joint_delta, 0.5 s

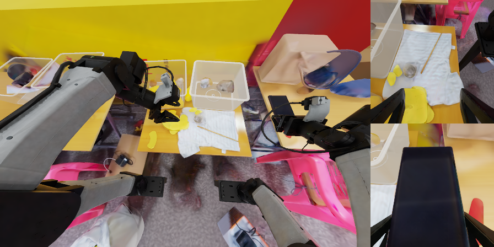R joints -42 64 44 -28 -32 -30, 283 -368 129, 79 0 -62, 1 -100 1, 76. L joints -8 85 77 -71 49 74, 267 66 182, 3 -76 -65, -100 -5 1, 66. Camera 57 10 509, 44 6 -90, 5 -100 -4

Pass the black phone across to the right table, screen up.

R483603513635696699479 L500500500500500500499
